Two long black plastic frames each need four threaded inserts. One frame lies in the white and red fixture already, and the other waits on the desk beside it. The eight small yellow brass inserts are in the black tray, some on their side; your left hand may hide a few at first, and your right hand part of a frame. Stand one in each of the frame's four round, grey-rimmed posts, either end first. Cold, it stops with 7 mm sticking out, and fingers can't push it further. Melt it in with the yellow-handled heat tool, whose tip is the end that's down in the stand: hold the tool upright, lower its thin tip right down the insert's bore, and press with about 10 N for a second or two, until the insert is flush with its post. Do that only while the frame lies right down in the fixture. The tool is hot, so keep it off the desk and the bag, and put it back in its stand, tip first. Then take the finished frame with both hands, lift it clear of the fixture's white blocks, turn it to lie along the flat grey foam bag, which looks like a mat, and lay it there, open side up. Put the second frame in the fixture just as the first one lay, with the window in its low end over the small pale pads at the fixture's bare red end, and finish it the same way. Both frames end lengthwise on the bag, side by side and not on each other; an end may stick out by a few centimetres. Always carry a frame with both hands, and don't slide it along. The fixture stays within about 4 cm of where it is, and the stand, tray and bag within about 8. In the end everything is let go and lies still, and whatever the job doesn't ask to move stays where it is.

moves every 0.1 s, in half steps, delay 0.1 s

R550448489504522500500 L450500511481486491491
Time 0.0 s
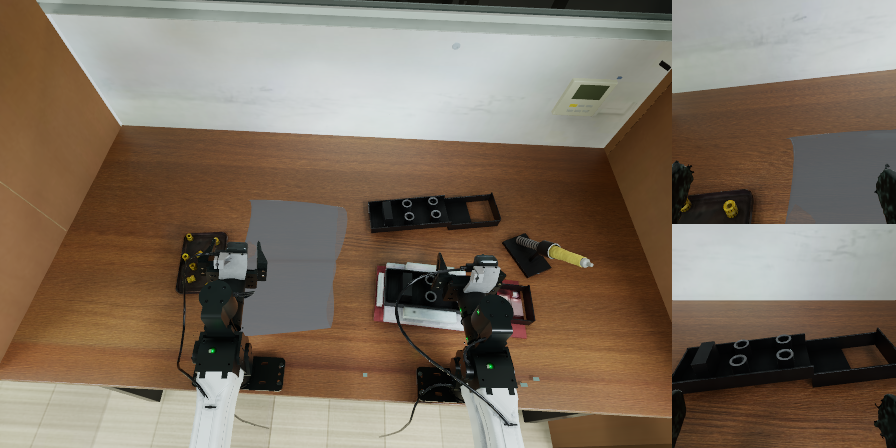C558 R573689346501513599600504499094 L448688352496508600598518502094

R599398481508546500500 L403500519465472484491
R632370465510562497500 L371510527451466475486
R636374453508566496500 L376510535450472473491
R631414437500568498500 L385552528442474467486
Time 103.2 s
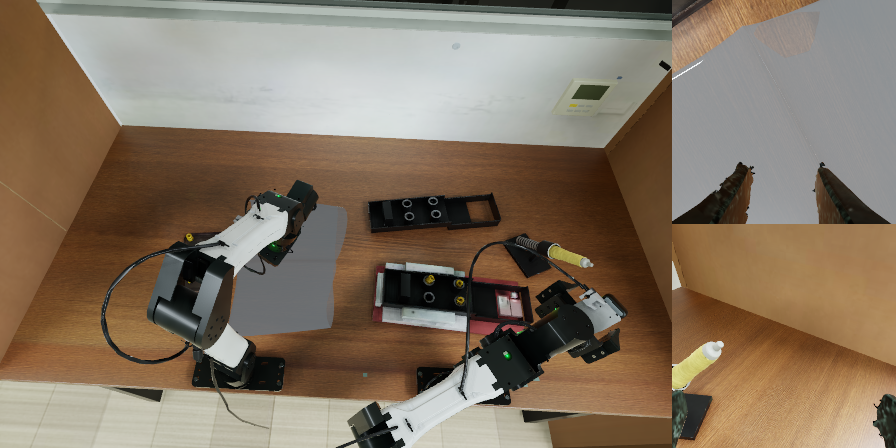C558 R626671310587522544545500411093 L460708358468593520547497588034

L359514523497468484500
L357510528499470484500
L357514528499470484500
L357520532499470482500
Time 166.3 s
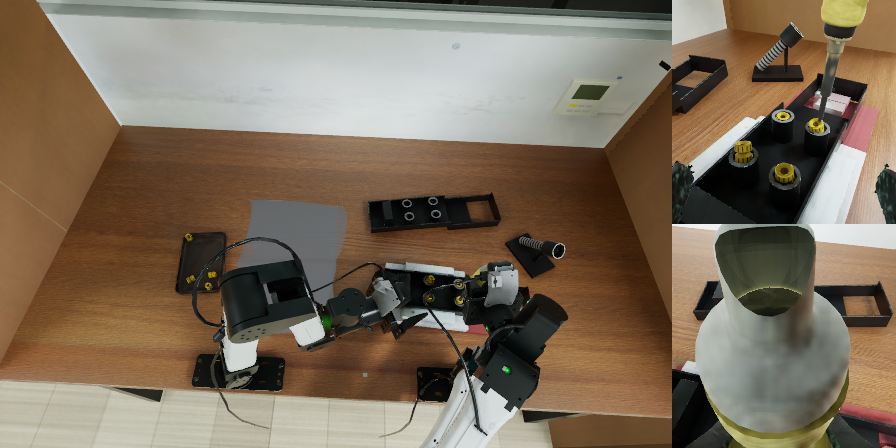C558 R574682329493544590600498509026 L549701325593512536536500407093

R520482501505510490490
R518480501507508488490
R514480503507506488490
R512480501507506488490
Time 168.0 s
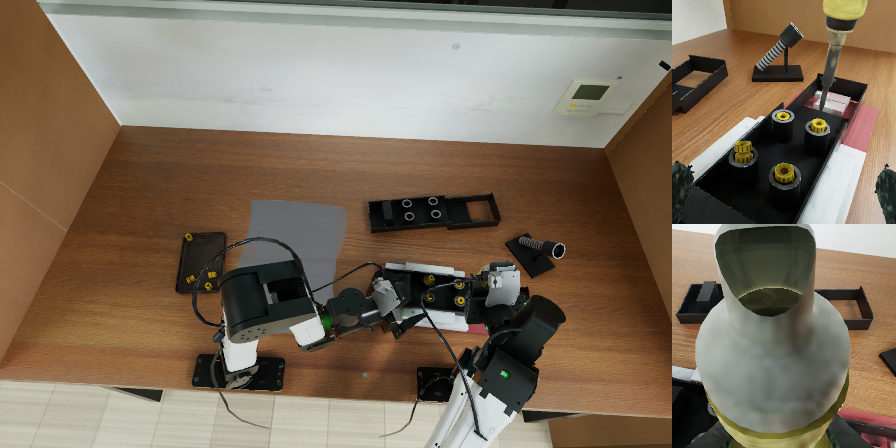C558 R577680330499541591600493504026 L549701325593512536536500407093

hold
hold
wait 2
R498506504494498506490
R496512508491494511490
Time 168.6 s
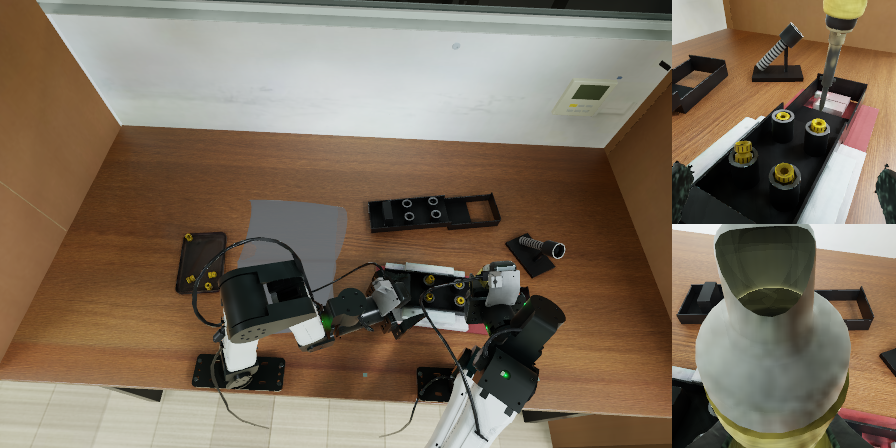C558 R576680330499541591600493504026 L549701325593512536536500407093

R496512508491494511490
R496512504494494508490
R494504502498496504490
R494504502
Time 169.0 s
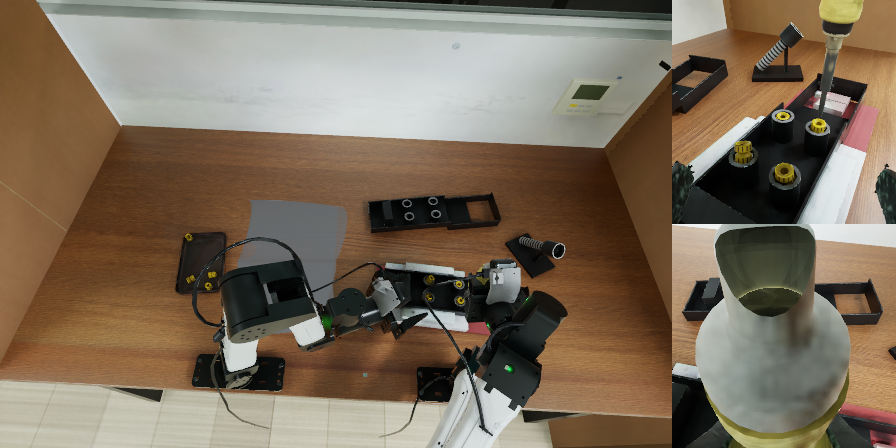C558 R576681330496544590600497506026 L549701325593512536536500407093

R496504502
R500506500
R500506500
R498506500
R498506500
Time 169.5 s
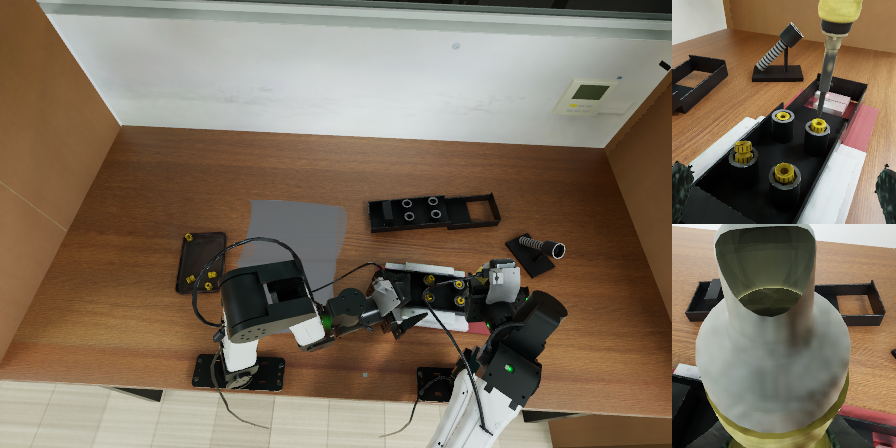C558 R576681331495544590600497507026 L549701325593512536536500407093

R498504500
R498504500
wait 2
R502508504496500502490
R506512506494500504490
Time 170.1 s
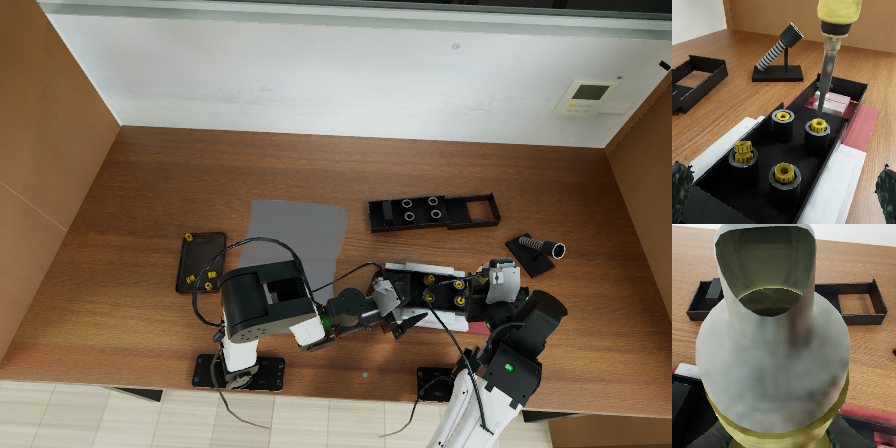C558 R576681331495545589600498507026 L549701325593512536536500407093

R508516508490500507490
R506516508490500507490
R507516510490500507490
R509522510488502507490
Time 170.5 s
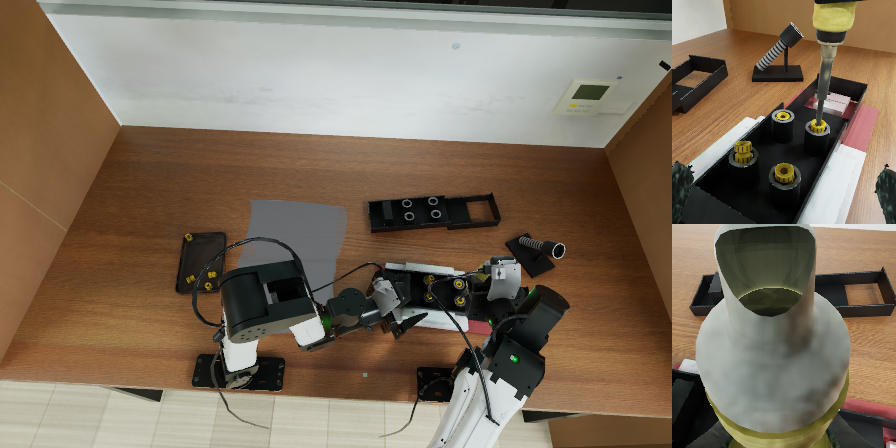C558 R576683332492548587600503508026 L549701325593512536536500407093

R513528509484502509490
R512534507482504509490
R508534504484502509490
R506536502486502509490
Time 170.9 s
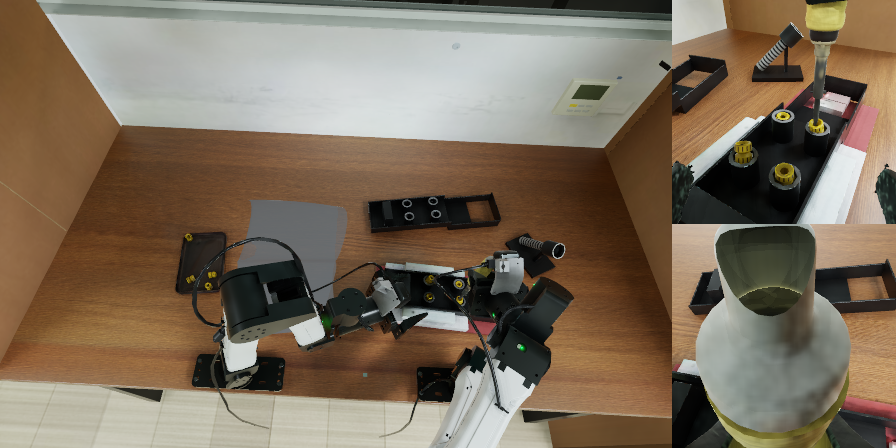C558 R578684334490551585600506508026 L549701325593512536536500407093

R506536498486502507490
R502534496488502507490
R493544484498502496490
R485554473509500489490
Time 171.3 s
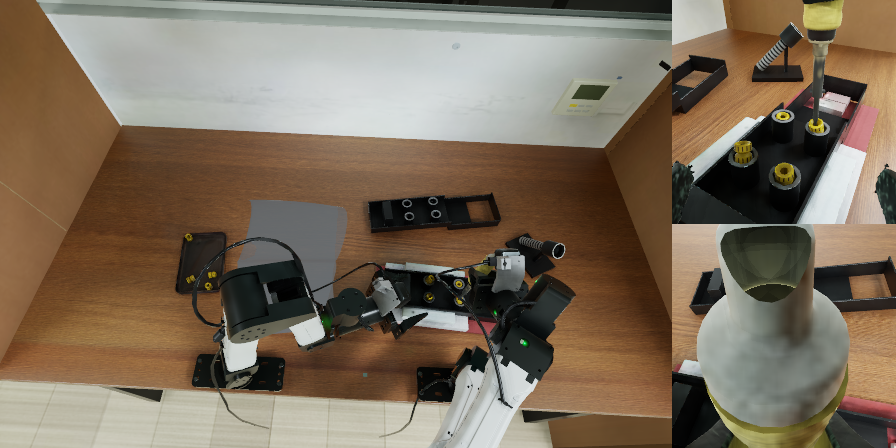C558 R578684334490551585599506508026 L549701325593512536536500407093

R487566473509502489490
R491578480500500496490
R495566490494502502490
R496548494
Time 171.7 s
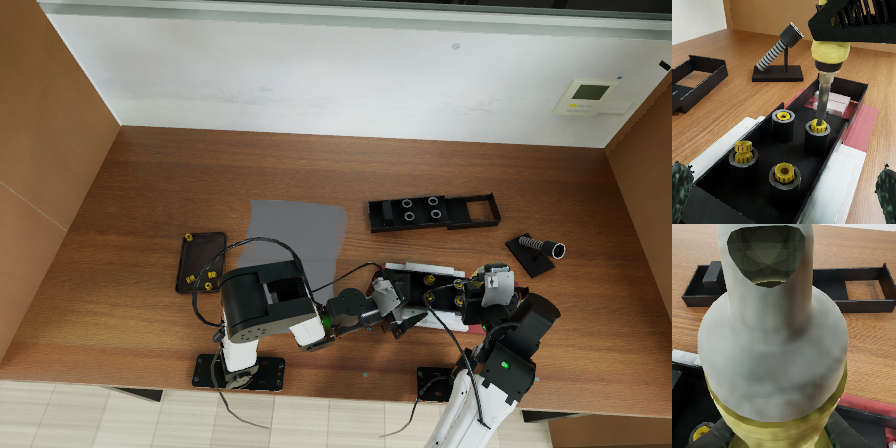C558 R576689331493545589600497509026 L549701325593512536536500407093

R500546496492502506490
R502548496490502507490
R500548496488502509490
R498544498490502507490
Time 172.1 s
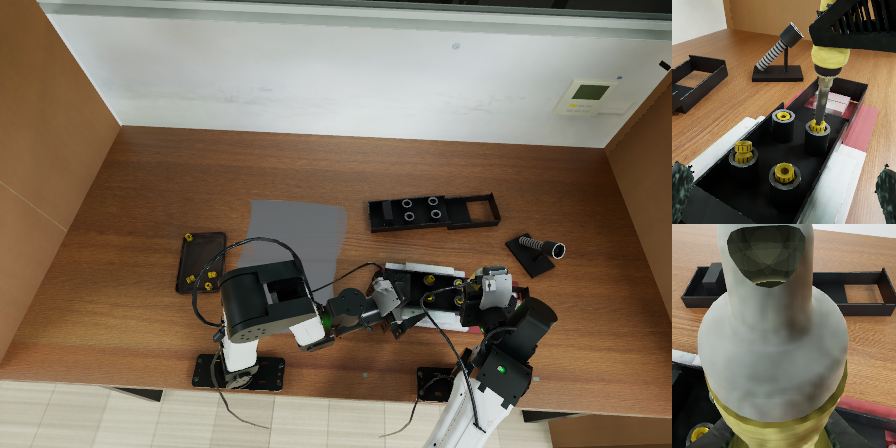C558 R576690331493544590600497509026 L549701325593512536536500407093

R500544496490502507490
R502544496488504509490
R504544498488504509490
R502544498488504509490
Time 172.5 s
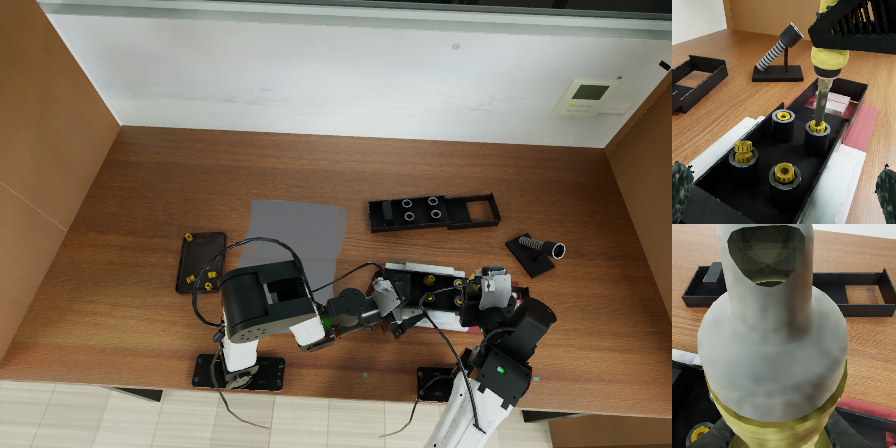C558 R576690331493544590599496509026 L549701325593512536536500407093

R502544496488504509490
R502544496488504509490
R502542496490504507490
R502542496488504507490
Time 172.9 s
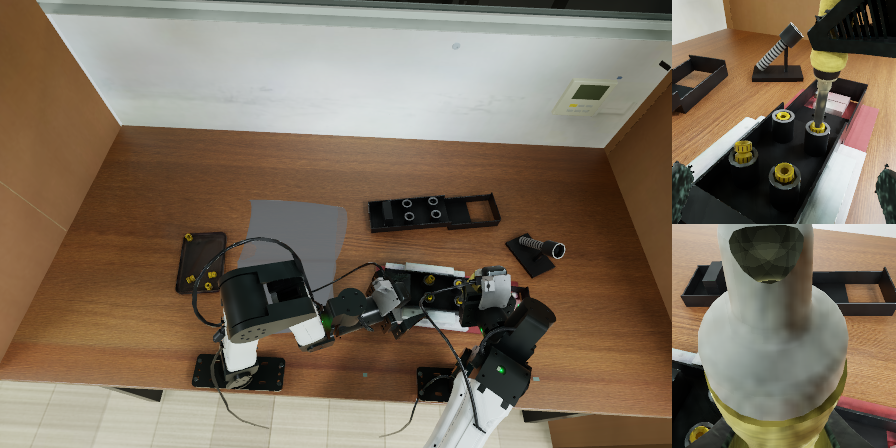C558 R576691331493544590600496509026 L549701325593512536536500407093

R502540496488504509490
R504540496488504509490
R504538496488504509490
R502536496490504507490
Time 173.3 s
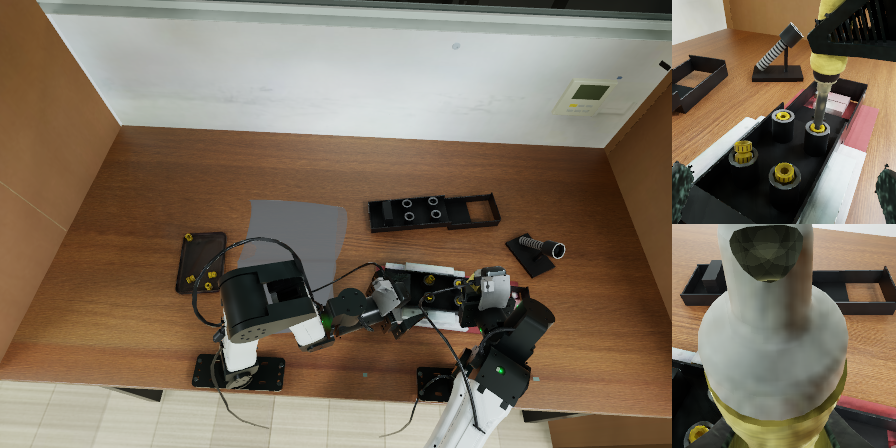C558 R576691331493544590600496509026 L549701325593512536536500407093

R500534496490502507490
R502534496490504507490
R502534498490504507490
R504534498490504507490
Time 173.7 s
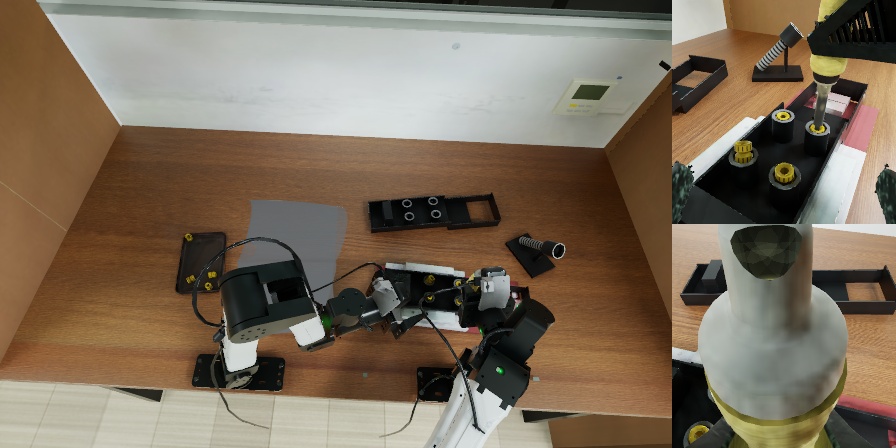C558 R576692331494544590600496509026 L549701325593512536536500407093

R504534496488504507490
R502534496488504507490
R502534496490504507490
R502534496490504507490
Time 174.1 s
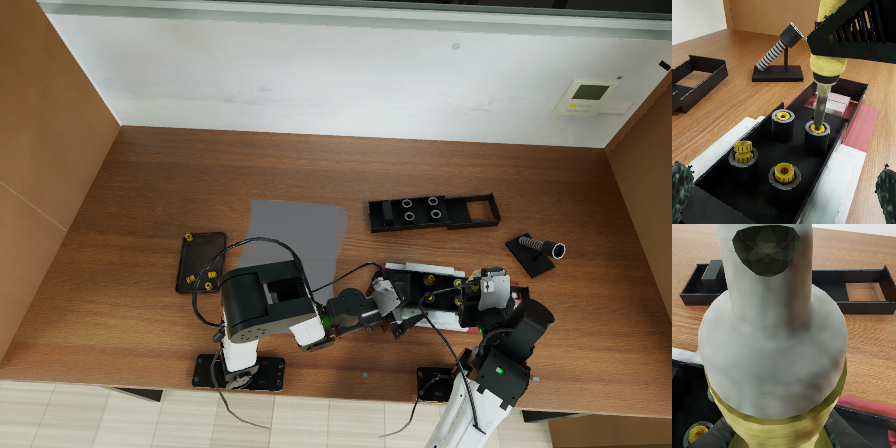C558 R576692331494544590600496509026 L549701325593512536536500407093

R504534496490504507490
R504534496490502507490
R502532496490502507490
R500532498490502507490
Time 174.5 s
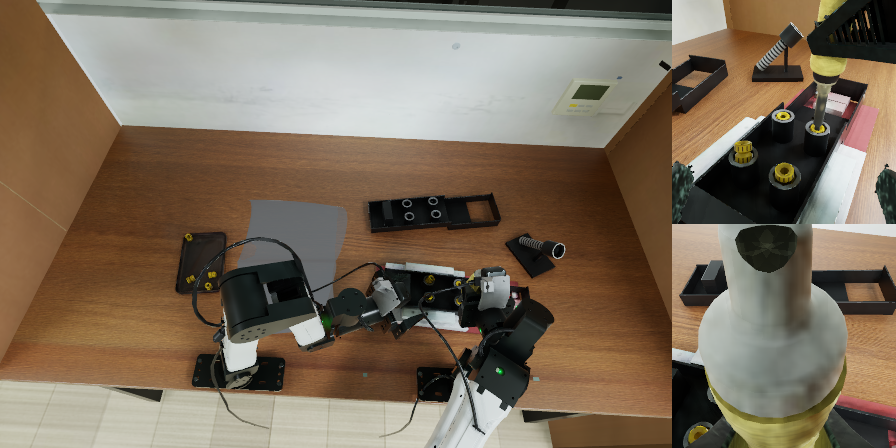C558 R576692331494543590600497509026 L549701325593512536536500407093

R500532498490502507490
R502534496488502507490
R502534496488502507490
R502534496488502507490
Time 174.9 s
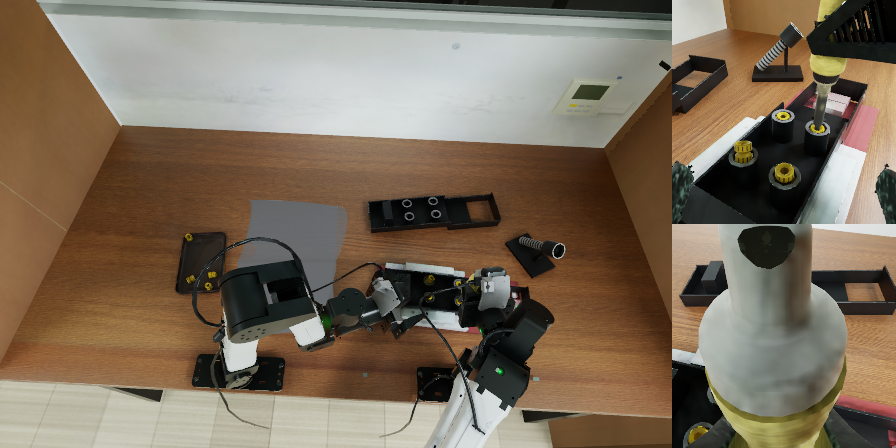C558 R576692331494543590600497509026 L549701325593512536536500407093

R504504502492502504490
R506476508496502502490
R506464508
R504454508
R502440506
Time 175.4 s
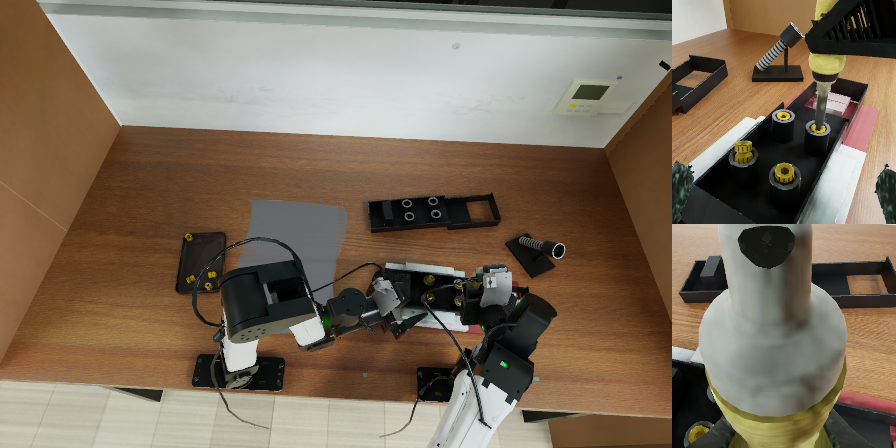C558 R576691332493547588600499508026 L549701325593512536536500407093

R502432504506502498490
R502426502508502496490
R500422500510502495490
R500440500506500498490
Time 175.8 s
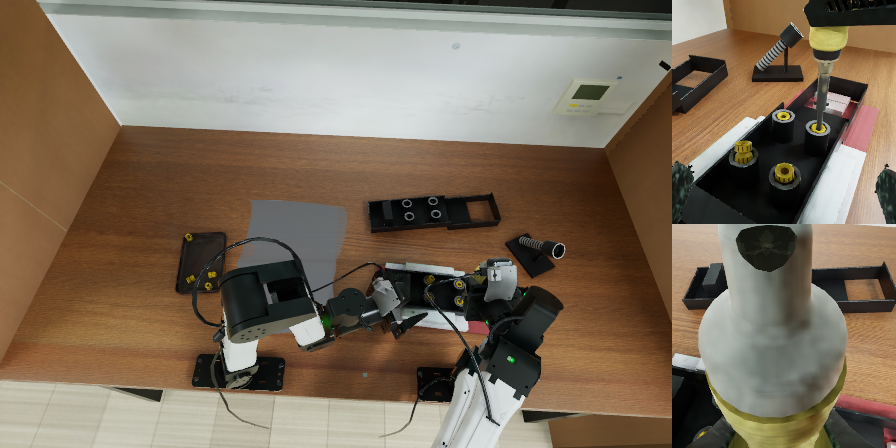C558 R577685332493548587600500508026 L549701325593512536536500407093

R500458500500500500490
R500466502
R500462504508500496490
R502460504510500493490
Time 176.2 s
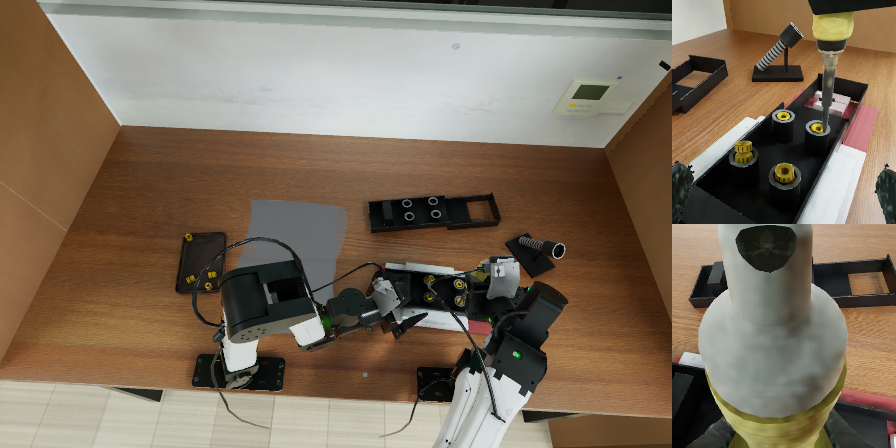C558 R576685332492552585600504507026 L549701325593512536536500407093

R502460504510500493490
R502460504512500493490
R502468502508500494490
R502482502506500496490
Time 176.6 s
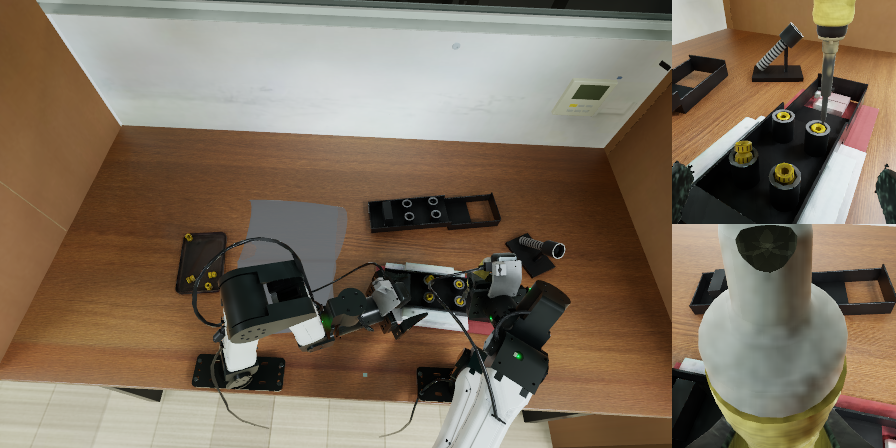C558 R576682332493550586600502507026 L549701325593512536536500407093

R502488502
R502496502
R500496500
hold
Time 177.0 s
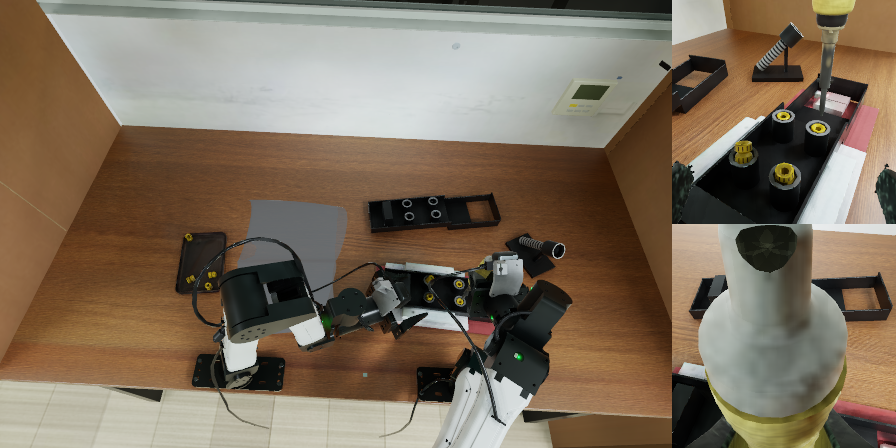C558 R576680332493548587600501507026 L549701325593512536536500407093

hold
R482496499504490500490
R466494498506480498490
R450494497506470498490
R444496495508466500490
R444498495508466500490
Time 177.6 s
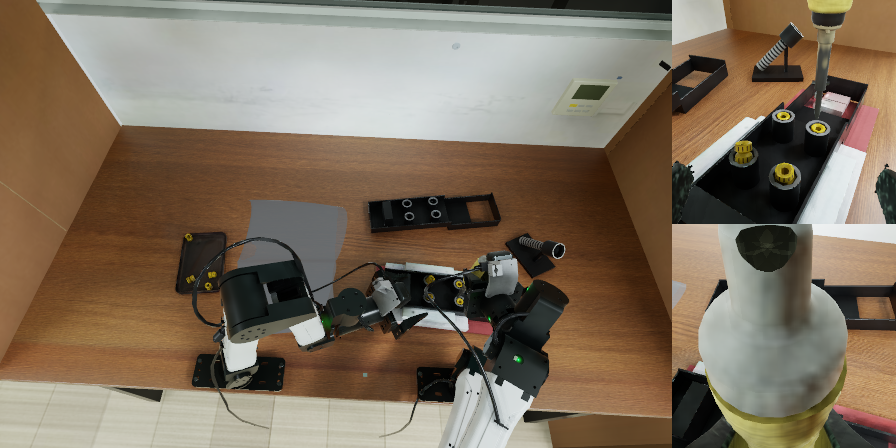C558 R571679332484546587598500518026 L549701325593512536536500407093

R442498495508464500490
R442504493506464500490
R444508493504466500490
R452518495502472500490
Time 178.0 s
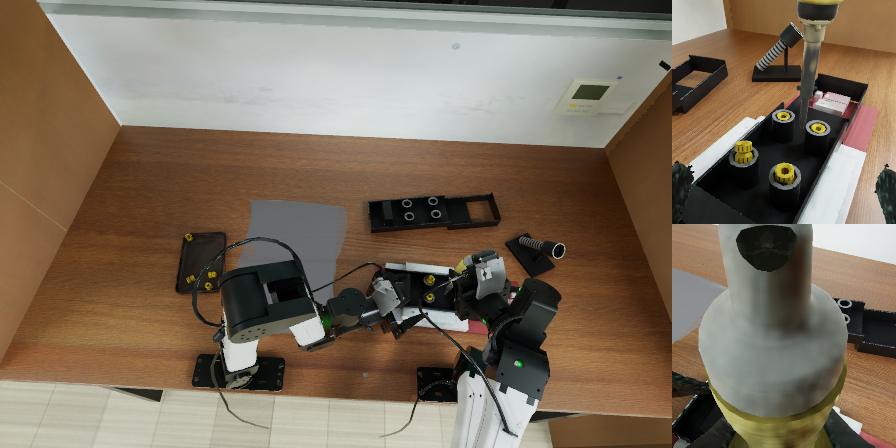C558 R562676332468541585593497536026 L549701325593512536536500407093

R460528498500478500490
R474542501496490500490
R484552505492500502490
R498548506490506503490
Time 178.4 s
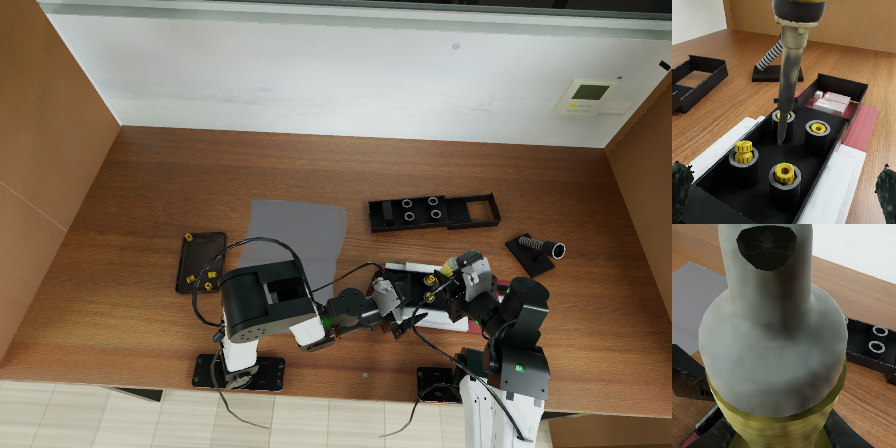C558 R555677331457538582587493548026 L549701325593512536536500407093

R508542506488510503490
R510534505490510503490
R506532504490506503490
R504530502492504500490
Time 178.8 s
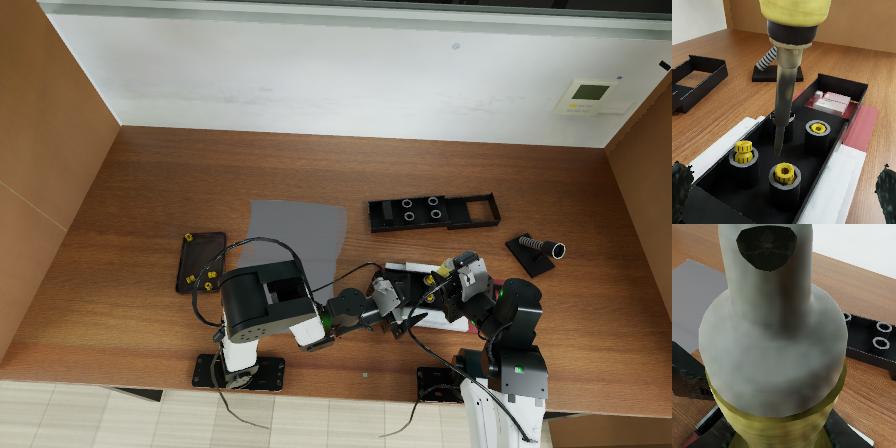C558 R555678332459539583589495546026 L549701325593512536536500407093

R504530502492504500490
R504524502494504500490
R502514500
R502506500
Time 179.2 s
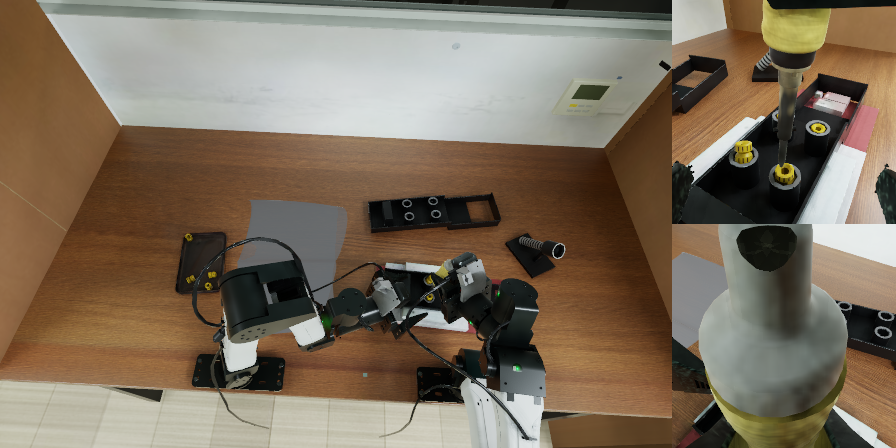C558 R556682332461541582589496545026 L549701325593512536536500407093

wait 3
R502502500
R504502498500502498490
hold
hold
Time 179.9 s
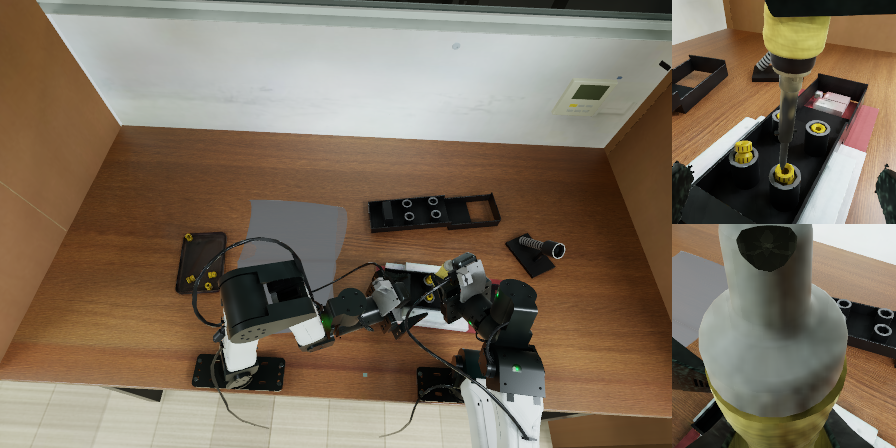C558 R556682332461541583590496544026 L549701325593512536536500407093

hold
hold
hold
hold
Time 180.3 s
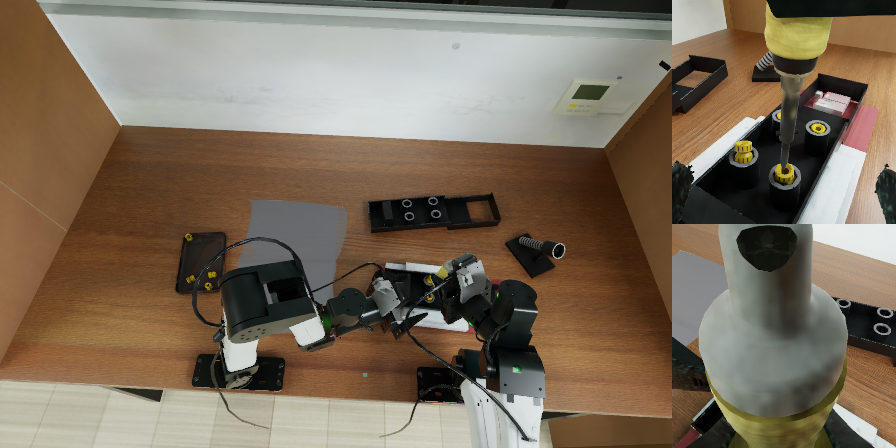C558 R556682332461541582590496544026 L549701325593512536536500407093

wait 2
R500504502496500500490
R502508502494500500490
R502514506490500501490
R501520510486500501490
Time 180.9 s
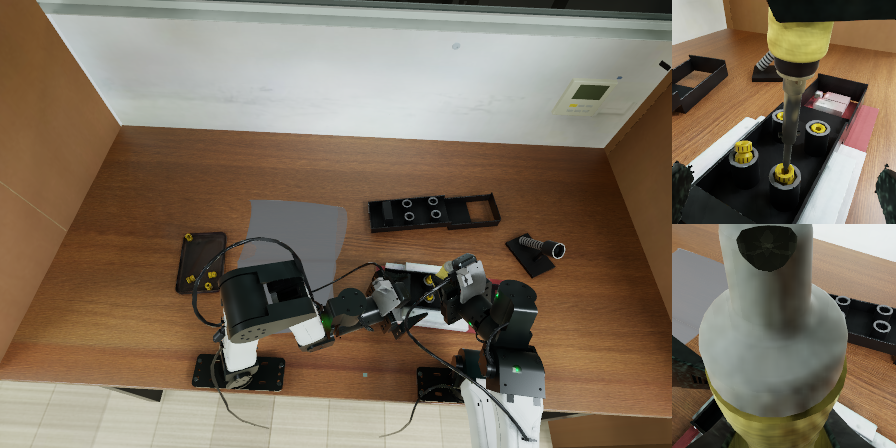C558 R557683332462543582590497544026 L549701325593512536536500407093

R501522512484500501490
R501522512484500503490
R502520508486500503490
R500518504488500503490
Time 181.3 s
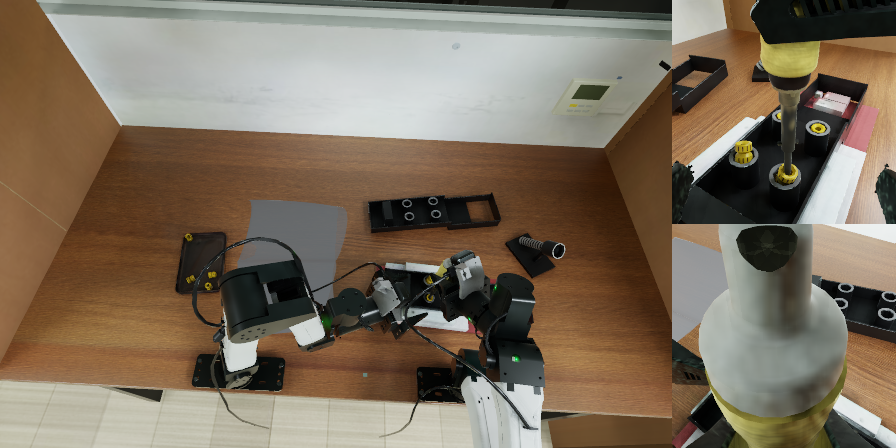C558 R557685334462548579590500544026 L549701325593512536536500407093

R498512502490500503490
R498512500492500502490
R502522494498500502490
R503532486504502504490
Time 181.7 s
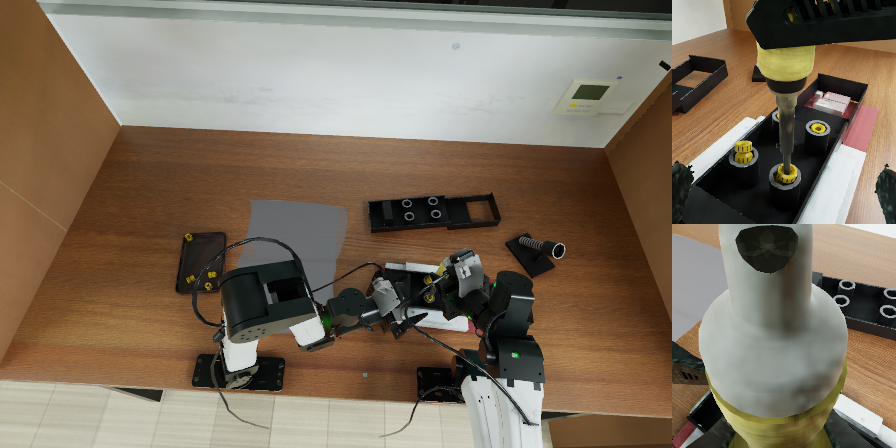C558 R557686334462548579590500544026 L549701325593512536536500407093

R501542486504500504490
R499544490502500504490
R498540494
R498536496
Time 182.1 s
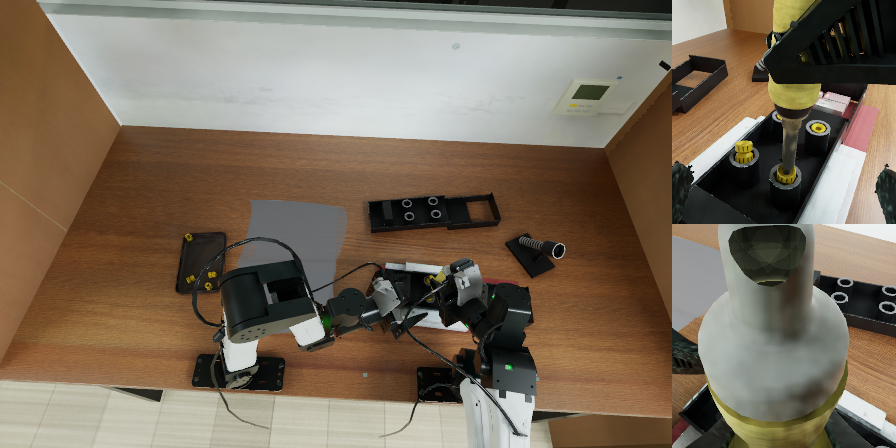C558 R557690332462543582590498543026 L549701325593512536536500407093

R498538498492498502490
R500536498490500503490
R500536498490500503490
R500536498490500503490
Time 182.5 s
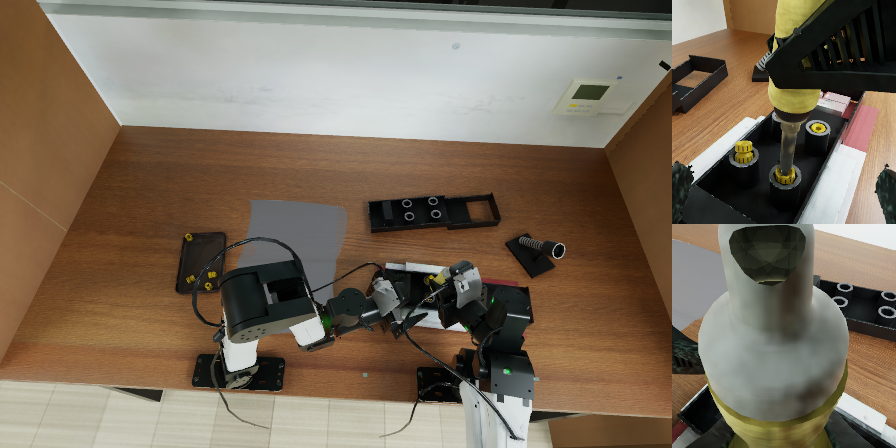C558 R557690332462541583590497543026 L549701325593512536536500407093

R500536498488500503490
R500536498488500503490
R500536498488500503490
R500534498488500503490
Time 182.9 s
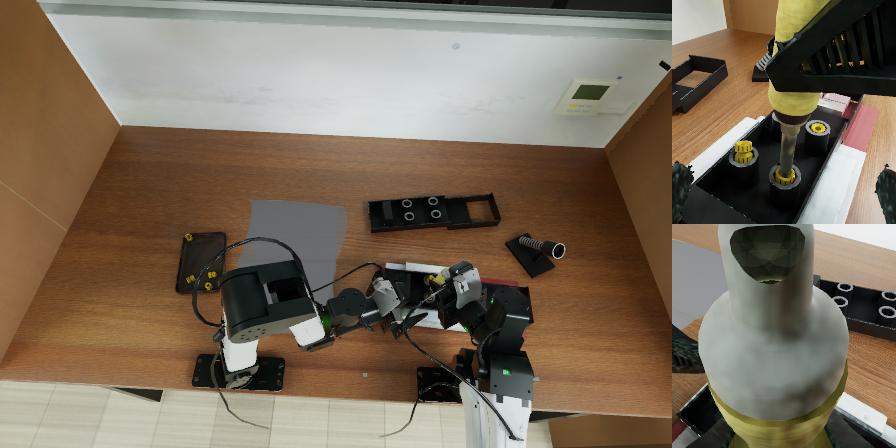C558 R557691332462541583590497543026 L549701325593512536536500407093

R500534498488500503490
R500532498490500503490
R500532498490500503490
R500532498490500503490
R500532498490500503490
R500532498488500503490
R500532498488500503490
R500532498488500503490
R500532498488500503490
R500532498488500503490
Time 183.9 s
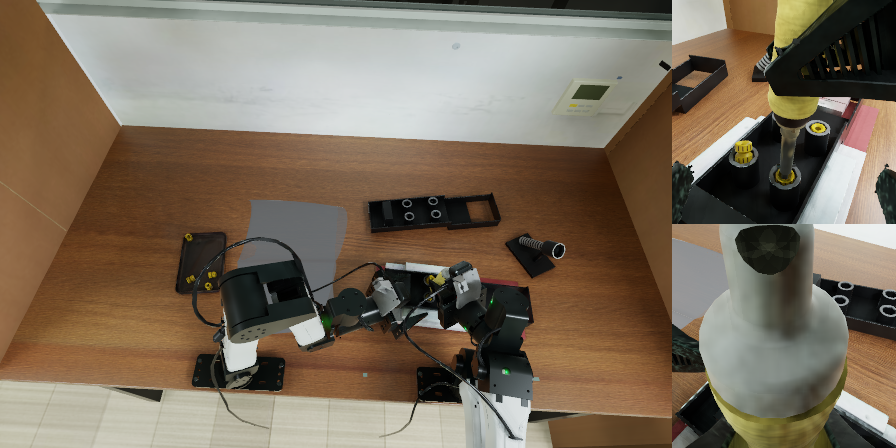C558 R557691332462541583590497543026 L549701325593512536536500407093

R500532498488500503490
R500532498488500503490
R500532498488500503490
R500532498488500503490
R500532498488500503490
R500532498488500503490
R500530498488500503490
R500502504494500502490
R501472510498500500490
R503460510
R502450508
R500436506
R500430504508500500490
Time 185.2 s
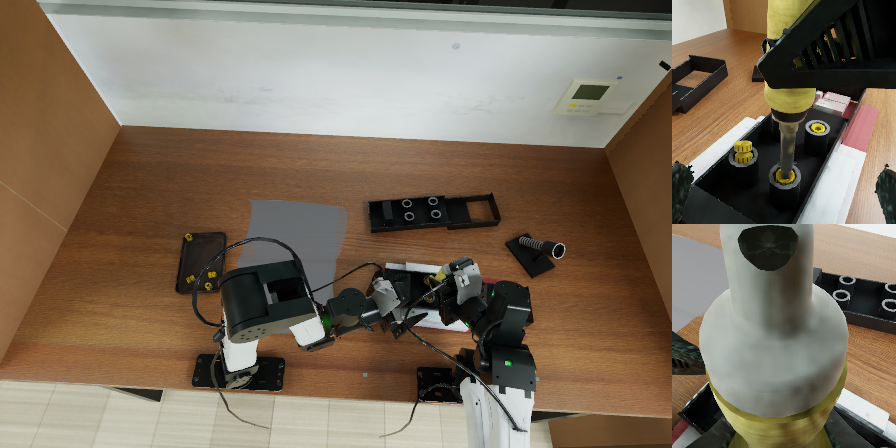C558 R557690333461545581590500543026 L549701325593512536536500407093

R500424504508500500490
R500422502510500499490
R500438502506500500490
R500460502500500500490
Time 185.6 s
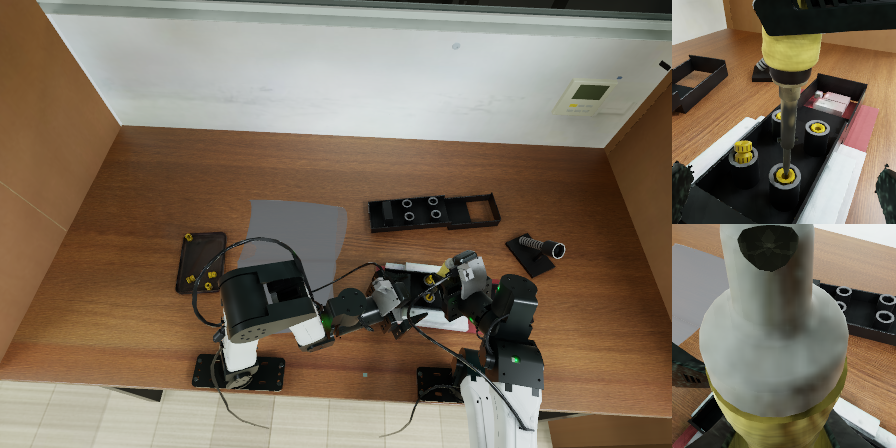C558 R557683333462545581590500543026 L549701325593512536536500407094

R500470504
R500468504
R500462504508500500490
R500462504508498500490
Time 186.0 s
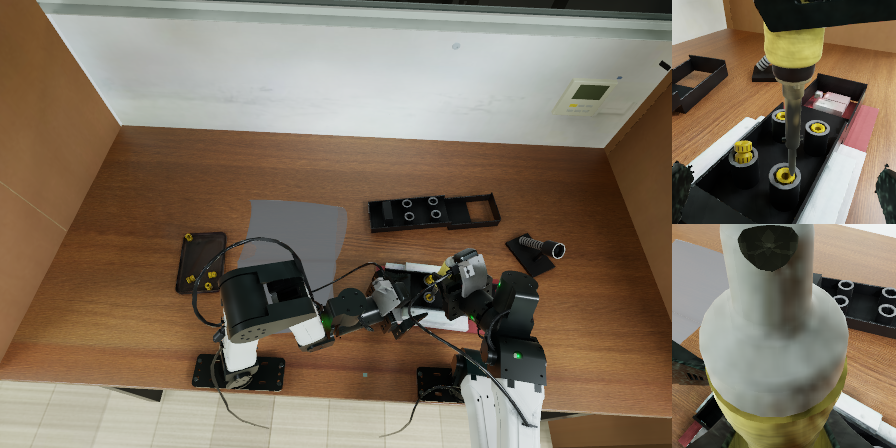C558 R557684333461548579590502543026 L549701325593512536536500407094

R500462504508498500490
R498462502508498500490
R494468500508496500490
R496482500506496502490
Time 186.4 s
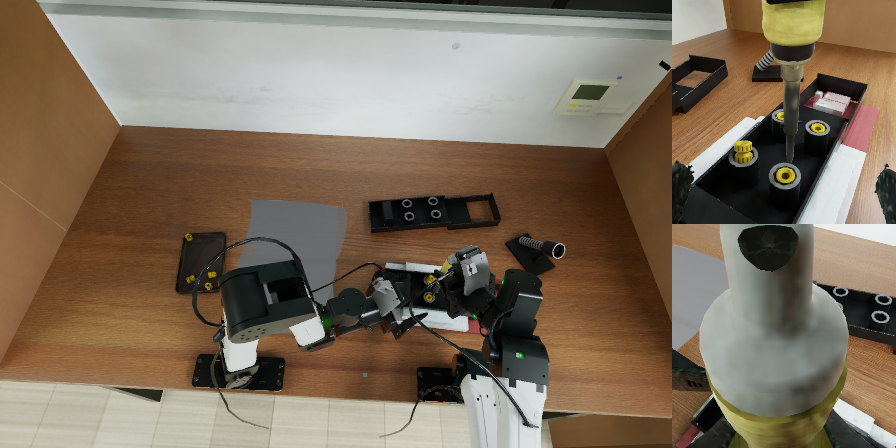C558 R558681333462547580591501542026 L549701325593512536536500407094

R496492500
R498496500
hold
hold
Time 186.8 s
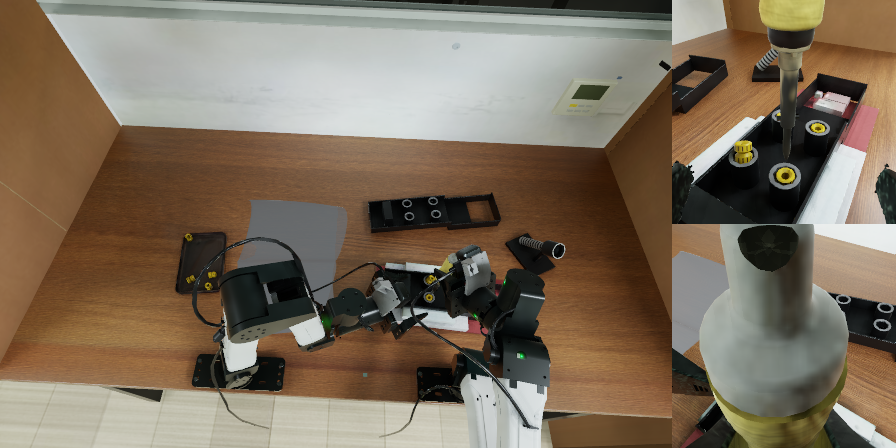C558 R557679333460545580590501544026 L549701325593512536536500407094

hold
hold
R507494522502508498490
R512488541506512498490
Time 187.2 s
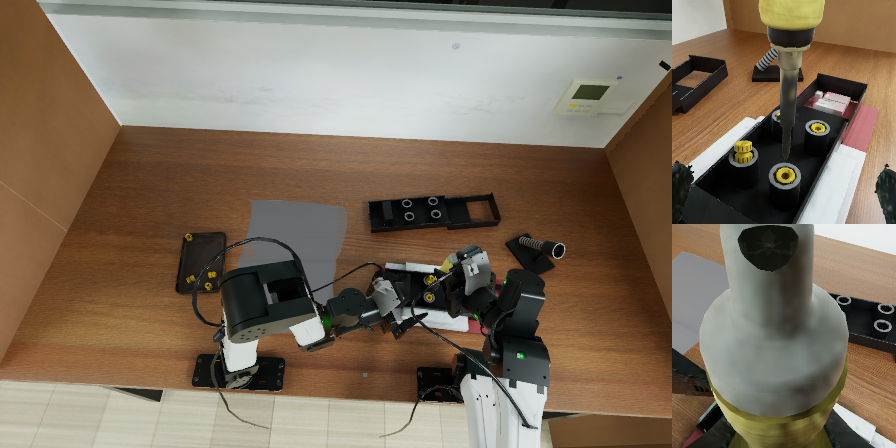C558 R558678334461544581590500544026 L549701325593512536536500407094

R519494551504516500490
R523504549500520502490
R518524535496516502490
R511540523492512502490
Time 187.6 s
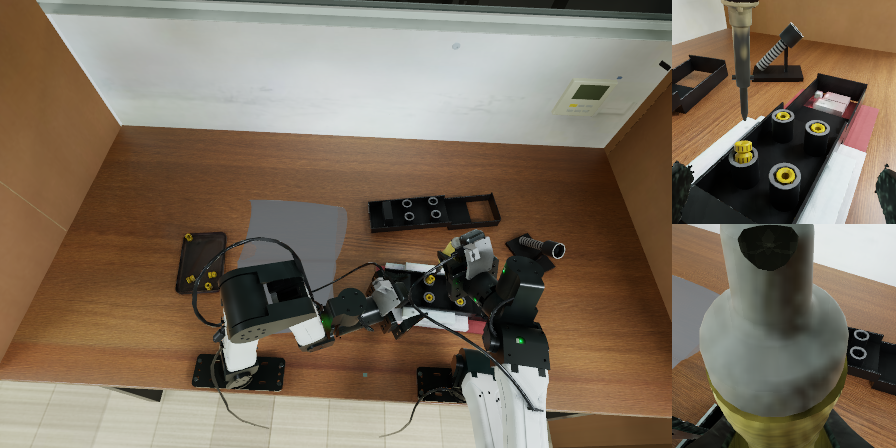C558 R560674343466538586592495539026 L549701325593512536536500407094

R507546510490508503490
R504544504488506503490
R504536500490506503490
R502532500492504502490
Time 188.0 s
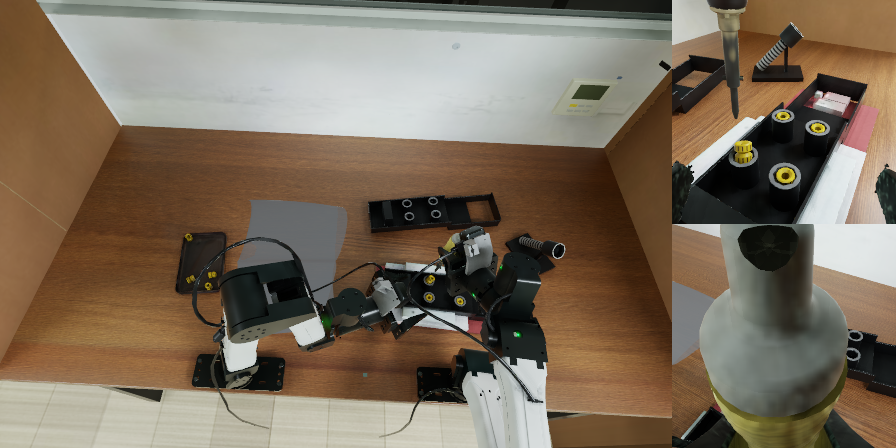C558 R560676344467539586593496538026 L549701325593512536536500407094

R502530498492504502490
R502532498492504502490
R502524498494504502490
R502514498
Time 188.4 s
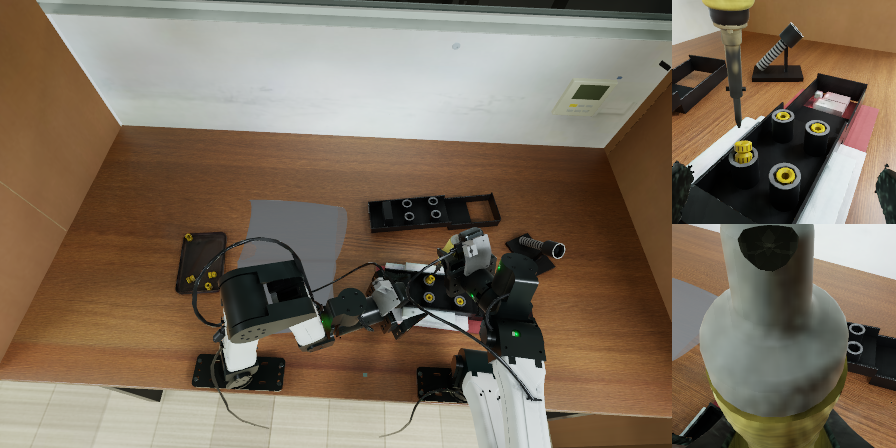C558 R560679344467541585593498537026 L549701325593512536536500407094

hold
hold
hold
hold
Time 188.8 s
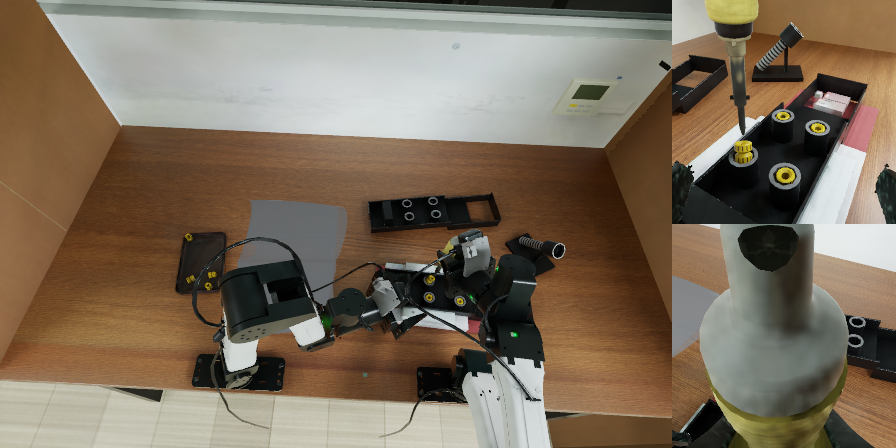C558 R561680344468542585593499536026 L549701325593512536536500407094

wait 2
R498504504496498500490
R496510506494498500490
R496510506494498500490
R498506504
